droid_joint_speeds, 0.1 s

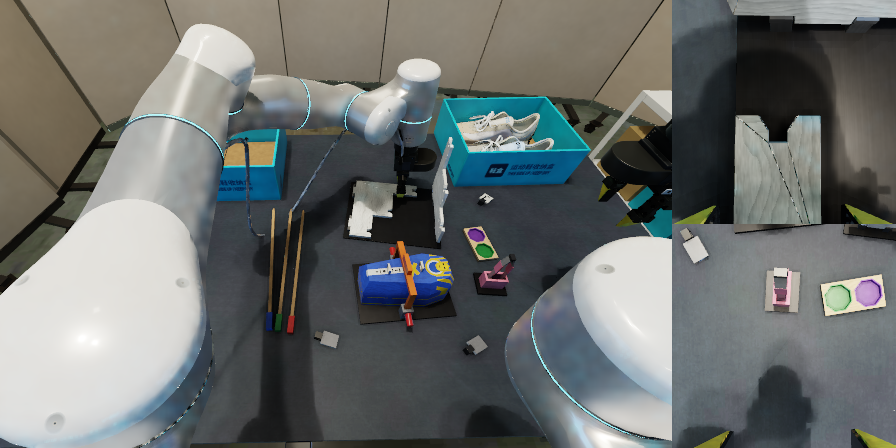R joints -93 126 15 119 -81 -12 -4, 507 -503 293, 0 0 -100, 100 -1 0, 61. L joints 104 5 16 59 70 26 -41, 837 -186 21, -1 -9 -100, -99 16 0, 63. Camera 141 35 736, 61 -2 -79, -3 -100 0

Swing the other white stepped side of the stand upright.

[0.00, 0.00, 0.00, 0.00, 0.00, 0.00, 0.00, 0.28, 0.02, -0.01, 0.01, -0.01, -0.03, 0.02, 0.02, 0.27]
